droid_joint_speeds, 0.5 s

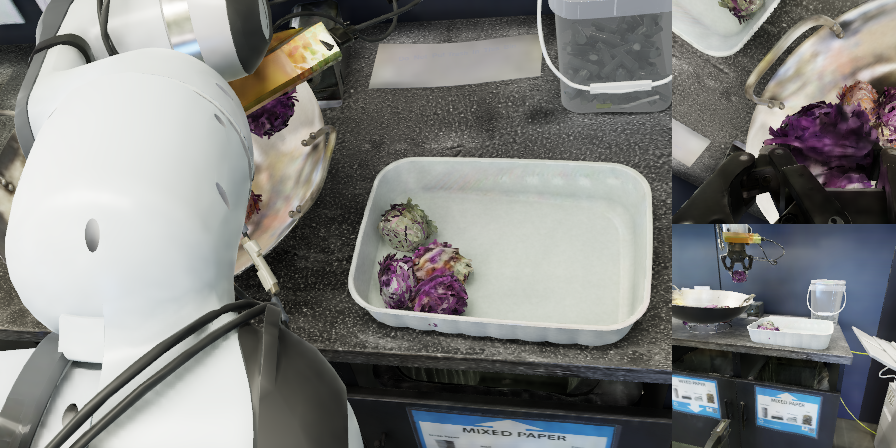R joints -10 35 27 -79 -17 125 -20, 763 149 257, 23 9 -97, -62 78 -8, 50. Camera 158 -196 873, 56 29 -78, 20 -96 -21

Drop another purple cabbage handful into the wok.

[0.25, 0.36, -0.14, 0.10, -0.15, 0.34, 0.24, 0.89]
